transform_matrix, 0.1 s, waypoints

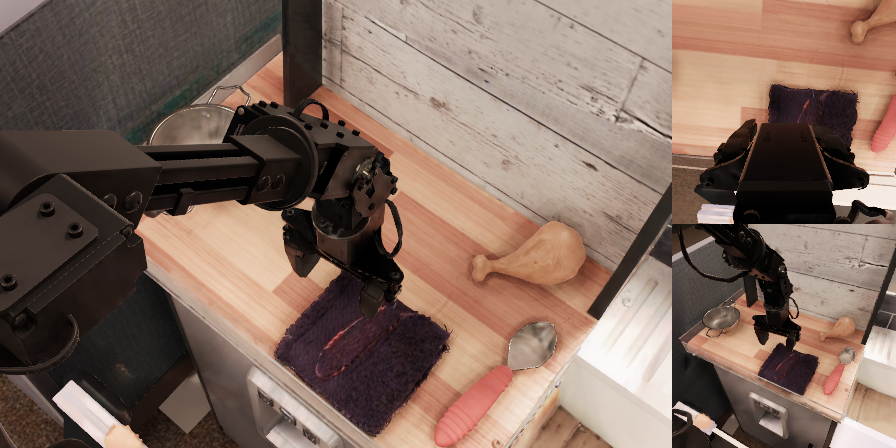R 264 19 58, 2 1 -100, 13 -99 -1, 51. Camera 42 -173 619, 39 35 -85, 66 -75 0
matrix: 0.992 0.126 0.019 0.264 0.126 -0.992 0.008 0.019 0.020 -0.005 -1.000 0.058; gripper: 0.051

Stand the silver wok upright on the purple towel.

matrix: 0.980 0.198 0.010 0.256 0.198 -0.980 0.005 0.060 0.010 -0.003 -1.000 0.062
